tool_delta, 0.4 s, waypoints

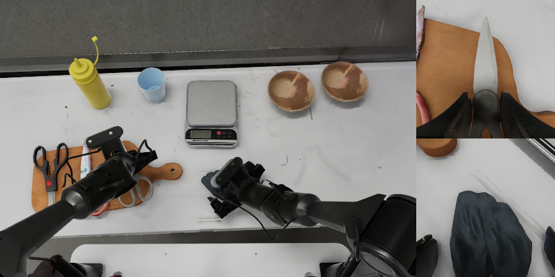R 33 848 230, -46 80 39, 66 1 75, 98. L -213 780 267, -17 89 43, 93 0 37, 25. Camera 863, -1 92 39, 100 1 0

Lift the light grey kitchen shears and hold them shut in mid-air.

R502500498499527500501 L515517455480500535475
